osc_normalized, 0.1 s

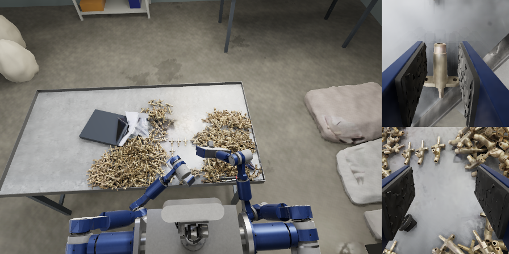R 494 -79 142, 58 38 -72, 10 -91 -39, 49. L 365 26 38, 8 -11 -99, -74 -68 1, 23. Camera -92 12 1286, 54 -3 -84, -6 -100 0

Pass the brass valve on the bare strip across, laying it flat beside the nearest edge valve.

[0.000, 0.000, 0.000, 0.000, 0.000, 0.000, -0.17, 0.000, 0.000, -0.003, 0.000, 0.000, 0.000, 0.63]
